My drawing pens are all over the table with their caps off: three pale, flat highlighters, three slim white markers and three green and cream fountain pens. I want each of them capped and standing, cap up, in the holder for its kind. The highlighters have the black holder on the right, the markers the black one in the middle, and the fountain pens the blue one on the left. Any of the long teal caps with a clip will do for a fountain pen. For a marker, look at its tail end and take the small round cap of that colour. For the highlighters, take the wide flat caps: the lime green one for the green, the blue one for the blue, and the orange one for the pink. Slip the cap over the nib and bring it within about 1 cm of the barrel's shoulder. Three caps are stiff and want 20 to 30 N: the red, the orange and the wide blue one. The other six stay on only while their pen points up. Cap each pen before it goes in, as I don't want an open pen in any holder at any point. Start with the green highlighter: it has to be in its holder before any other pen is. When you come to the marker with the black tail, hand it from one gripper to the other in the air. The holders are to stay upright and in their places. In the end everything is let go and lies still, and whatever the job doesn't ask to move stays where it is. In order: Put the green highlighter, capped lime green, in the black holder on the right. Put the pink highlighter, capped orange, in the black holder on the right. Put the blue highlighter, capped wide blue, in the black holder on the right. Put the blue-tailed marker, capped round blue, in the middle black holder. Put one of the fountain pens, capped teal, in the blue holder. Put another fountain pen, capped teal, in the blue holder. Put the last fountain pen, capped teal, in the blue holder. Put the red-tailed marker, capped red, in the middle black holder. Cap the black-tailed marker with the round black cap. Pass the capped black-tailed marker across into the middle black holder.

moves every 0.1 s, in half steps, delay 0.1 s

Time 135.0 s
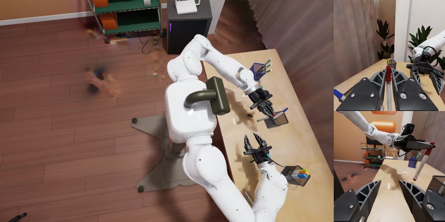C571 R622736294480525595597493522044e580672200 L651713316556507418417500444011e549690409

R500528383456490482500e456472462 L616464494504452497490e540538451
R500526383458492483500 L613466498504450499490
R501528381456494482500 L601478498506452501490
R499528379454494484500 L595476498504454499490
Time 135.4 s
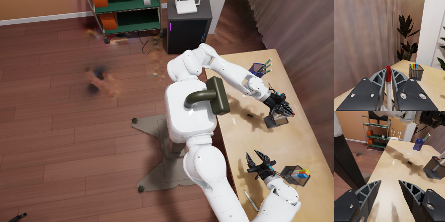C571 R623742269481557580595489530044e571665192 L674709316582511444443504418011e557696399

R497528379452492484500 L579488500504460499490
R499528381452492484500 L564490500506466501490
R498528385453494486500 L534492500504480500490
R498528385453494486500 L511490495e504508482
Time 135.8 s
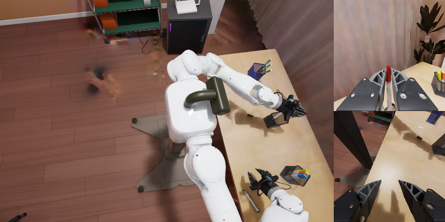C571 R624749243487583554592489538044e564660188 L689707317594513468467507406011e566699388

R497526391455492486500 L504496502e497508494
R497524397455492488500
R496522405459492491500
R494520415461492491500
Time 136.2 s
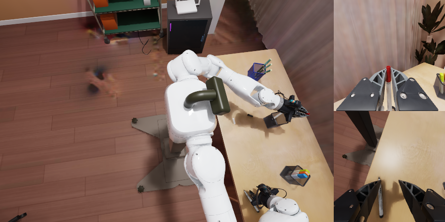C571 R625754220495597524589494545044e558658186 L690707317594513469468508406011e567700386

R495518429465494492500
R494514447472492495500
R493508473484494498500
R493504495
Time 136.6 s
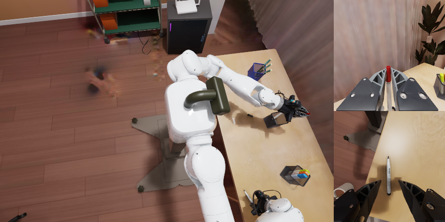C571 R625757206501600501587499549044e556658185 L690707317594513469468508405011e567700386

R494504503
R494504501
R496504501
R496502501
R496502501
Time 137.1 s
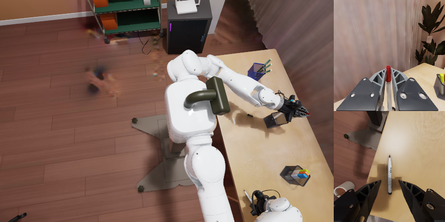C571 R625757205501600500587499549044e556658185 L690707317594513469468508405011e567700386

hold
hold
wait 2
L498518500500502504490
L498534498501502508490
